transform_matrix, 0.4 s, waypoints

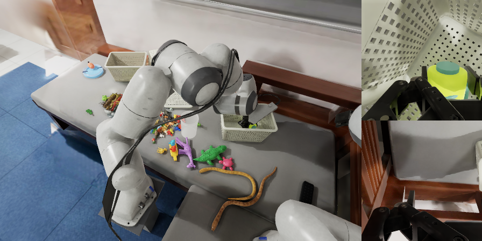R 347 -361 374, 46 -1 -89, -1 100 -1, 88. L 522 -108 38, 7 -35 -93, -78 57 -27, 53. Camera -200 5 859, 58 25 -77, 39 -92 0
right matrix: -0.887 -0.006 0.461 0.347 -0.012 1.000 -0.010 -0.361 -0.461 -0.014 -0.887 0.374; gripper: 0.088
left matrix: -0.628 -0.776 0.065 0.522 -0.742 0.571 -0.351 -0.108 0.235 -0.269 -0.934 0.038; gripper: 0.053

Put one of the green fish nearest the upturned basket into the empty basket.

left matrix: -0.632 -0.768 0.104 0.528 -0.746 0.566 -0.351 -0.113 0.211 -0.300 -0.930 0.025; gripper: 0.013
